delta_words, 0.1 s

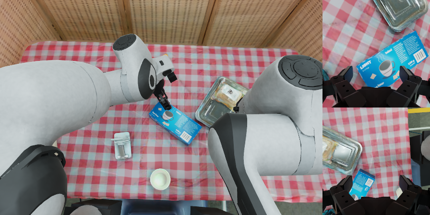R 221 583 140, 5 100 -4, -14 -3 -99, 85. L 22 759 318, 35 93 -11, 35 -24 -90, 85. Camera 874, 1 94 35, 100 -1 0

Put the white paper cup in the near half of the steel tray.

R left 71 down 44 near 27 cw 11 tipright 3 L left 95 up 8 near 49 tipnear 3 ccw 16 close 1
